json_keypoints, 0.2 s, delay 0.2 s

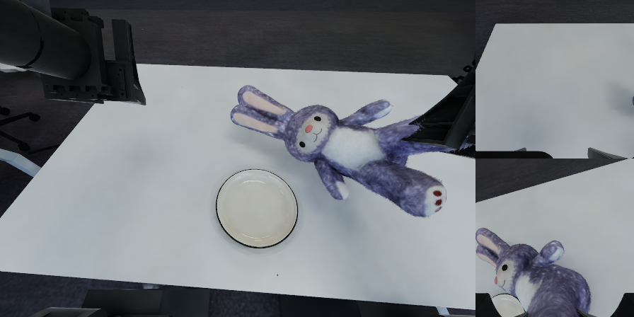R 254 -218 221, 77 13 -63, -7 -95 -29, 44. L 336 247 223, 74 0 -67, -2 -100 -1, 73. Camera 75 40 420, 58 1 -81, 1 -100 0
{"right": {"points": [161.9, -234.6, 295.9, 256.4, -187.7, 230.2, 251.9, -249.1, 211.5]}, "left": {"points": [247.1, 247.5, 303.6, 335.2, 200.8, 222.2, 336.6, 293.8, 223.6]}}

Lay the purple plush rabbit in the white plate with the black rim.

{"right": {"points": [123.6, -206.4, 295.2, 209.8, -160.8, 224.5, 212.4, -179.7, 218.3]}, "left": {"points": [247.0, 247.5, 303.5, 335.1, 200.8, 222.1, 336.6, 293.8, 223.5]}}
